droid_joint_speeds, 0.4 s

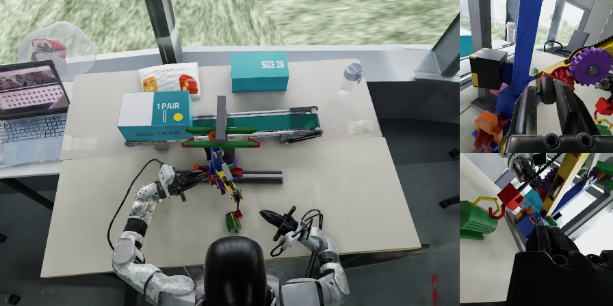R joints -16 -35 14 32 -11 -79 12, 249 -86 91, 47 86 20, 48 -44 76, 0. L joints -53 63 -53 26 -83 -9 -60, 350 101 152, 36 -93 0, -92 -36 18, 15. Camera -30 8 1063, 45 0 -90, -3 -100 -2

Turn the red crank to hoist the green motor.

[0.00, 0.00, 0.00, 0.00, 0.00, 0.00, 0.00, 1.00, -0.21, -0.22, -0.03, 0.52, 0.06, 0.07, -0.45, 1.00]
